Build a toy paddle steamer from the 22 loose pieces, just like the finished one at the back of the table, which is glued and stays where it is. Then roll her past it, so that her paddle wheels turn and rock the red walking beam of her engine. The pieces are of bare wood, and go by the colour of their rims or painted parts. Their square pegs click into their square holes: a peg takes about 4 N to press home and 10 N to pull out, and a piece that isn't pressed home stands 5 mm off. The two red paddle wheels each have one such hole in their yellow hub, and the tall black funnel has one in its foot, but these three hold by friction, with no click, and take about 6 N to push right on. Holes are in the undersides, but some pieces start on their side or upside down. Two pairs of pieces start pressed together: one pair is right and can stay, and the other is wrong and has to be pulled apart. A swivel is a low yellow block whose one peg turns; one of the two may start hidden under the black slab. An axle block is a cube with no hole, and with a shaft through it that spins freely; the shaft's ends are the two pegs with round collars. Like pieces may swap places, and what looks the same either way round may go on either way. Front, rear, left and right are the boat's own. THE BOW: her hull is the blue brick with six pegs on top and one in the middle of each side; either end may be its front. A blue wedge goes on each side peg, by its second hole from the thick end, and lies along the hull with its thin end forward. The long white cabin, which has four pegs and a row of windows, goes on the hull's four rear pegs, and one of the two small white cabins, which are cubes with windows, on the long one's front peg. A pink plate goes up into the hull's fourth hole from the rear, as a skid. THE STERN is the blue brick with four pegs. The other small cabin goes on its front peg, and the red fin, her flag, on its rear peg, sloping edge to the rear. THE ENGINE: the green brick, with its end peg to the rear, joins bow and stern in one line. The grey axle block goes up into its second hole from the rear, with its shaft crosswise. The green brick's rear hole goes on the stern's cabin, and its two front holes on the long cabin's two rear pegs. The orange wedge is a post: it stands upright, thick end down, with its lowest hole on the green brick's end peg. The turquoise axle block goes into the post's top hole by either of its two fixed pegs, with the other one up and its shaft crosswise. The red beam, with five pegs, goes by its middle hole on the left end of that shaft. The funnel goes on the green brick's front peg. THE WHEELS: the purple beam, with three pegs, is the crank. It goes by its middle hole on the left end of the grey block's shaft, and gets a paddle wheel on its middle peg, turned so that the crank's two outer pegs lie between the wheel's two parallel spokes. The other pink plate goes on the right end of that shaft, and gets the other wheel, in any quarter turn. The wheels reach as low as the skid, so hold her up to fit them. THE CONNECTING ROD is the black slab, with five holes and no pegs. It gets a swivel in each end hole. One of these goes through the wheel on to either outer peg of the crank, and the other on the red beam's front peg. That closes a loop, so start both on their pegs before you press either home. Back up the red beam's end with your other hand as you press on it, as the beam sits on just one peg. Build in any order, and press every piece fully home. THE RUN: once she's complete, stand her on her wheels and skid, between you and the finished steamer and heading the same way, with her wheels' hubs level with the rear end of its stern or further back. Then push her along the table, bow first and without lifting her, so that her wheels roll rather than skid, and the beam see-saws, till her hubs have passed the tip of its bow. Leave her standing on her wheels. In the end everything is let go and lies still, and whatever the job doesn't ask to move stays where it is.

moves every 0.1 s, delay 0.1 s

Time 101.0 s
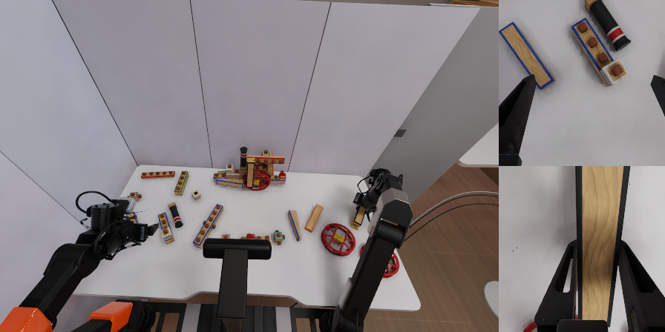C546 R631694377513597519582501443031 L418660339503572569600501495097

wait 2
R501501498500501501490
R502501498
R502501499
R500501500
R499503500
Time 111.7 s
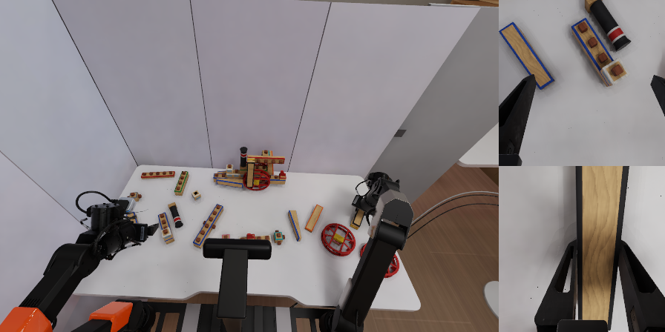C546 R631698377516596522581500442031 L418660339503572569600501495097

R499515496497500502490
R499515496497500502490
R499515496496500502490
R498515496496500502490
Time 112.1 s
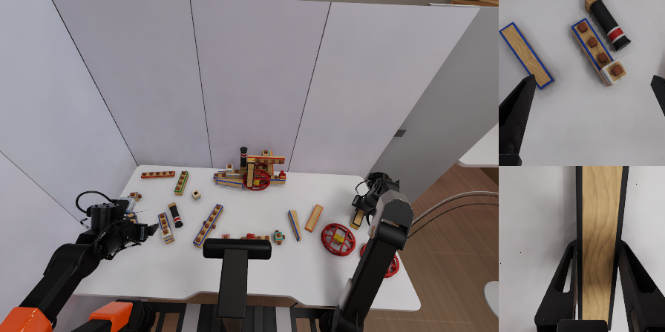C546 R631698377516596523581500442031 L418660339503572569600501495097

R499515496496500502490
R499515496496500502490
R499511497497501502490
R500507499498501501490
R500504500499500501490
R500500501500500500490
hold
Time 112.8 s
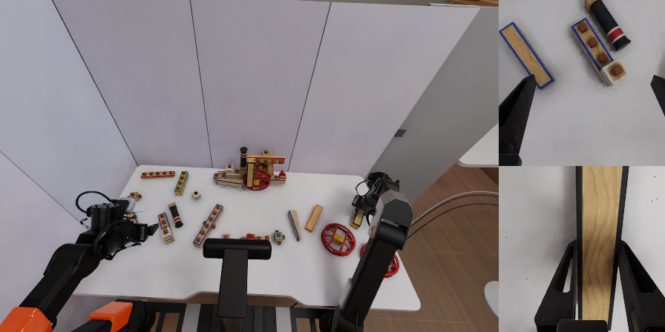C546 R631698377516596523581500442031 L418660339503572569600501495097

hold
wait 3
L515503501499507500462
R500501501 L530507502497514501462
L526507501497512501476
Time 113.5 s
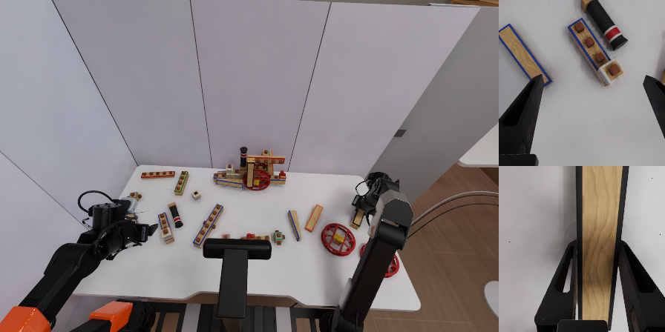C546 R631698377516596523581500442031 L420661339506573568600502490074

R500501500500500500523 L528508502497512501495
R500501500500500500523 L533508502496515502500
R500500500500500500520 L528508501496513501500
L528509502496513502500
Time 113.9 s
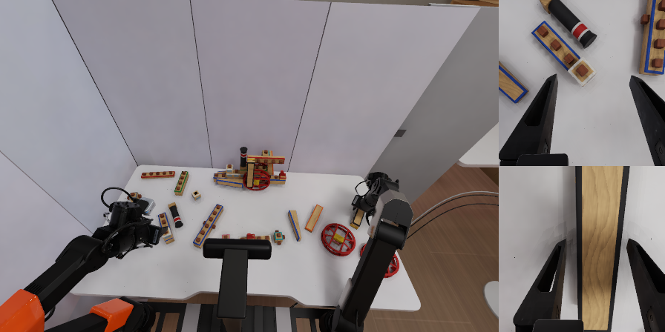C546 R631698378516596522581500442051 L431663339516576563596502473060

R500498500 L534509502497516502500
R500498500 L528507502498513501500
R498488498 L529508502497513502500
R497478495 L534509501496515502500
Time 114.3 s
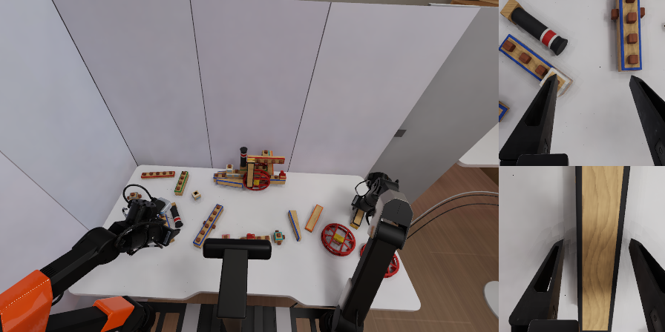C546 R631698377515596522581500442053 L442666340525578557590503456060

R497479497 L529507501497513501500
R498472498 L526509501497512502500
R498465497 L529509502498513502500
R499464498 L529507502498513501500
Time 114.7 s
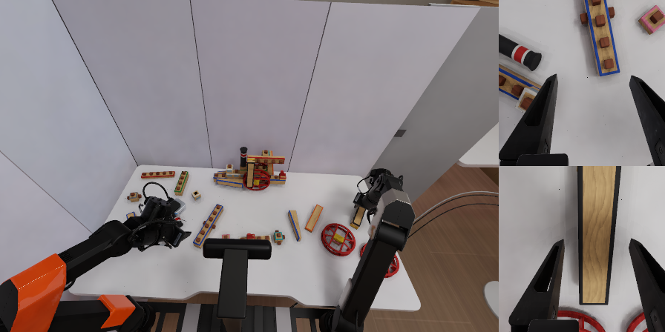C546 R630690376515597521581500442053 L452668340532580550582503443060

R500478500 L532510501497515502500
R500493500 L536510502497517502500
L529509502497512502500
L529511502497512502500
